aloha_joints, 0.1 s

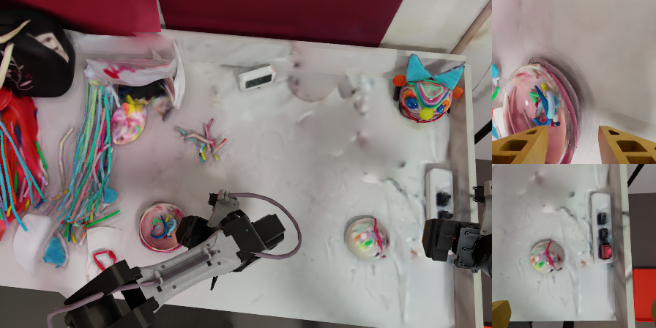R joints -13 77 97 -84 -5 -10, 274 -355 307, 44 -1 -90, -2 -100 0, 94. L joints -53 122 86 -71 -35 -43, 274 103 52, 31 54 -78, -16 -78 -60, 34. Camera 134 -20 1061, 28 3 -96, 9 -100 0
[-0.928, 2.127, 1.493, -1.237, -0.606, -0.757, 0.36, -0.220, 1.350, 1.692, -1.467, -0.085, -0.178, 1.00]

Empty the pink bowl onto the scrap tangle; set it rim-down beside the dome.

[-0.887, 2.128, 1.402, -1.169, -0.604, -0.705, 0.29, -0.220, 1.351, 1.692, -1.467, -0.085, -0.178, 1.00]
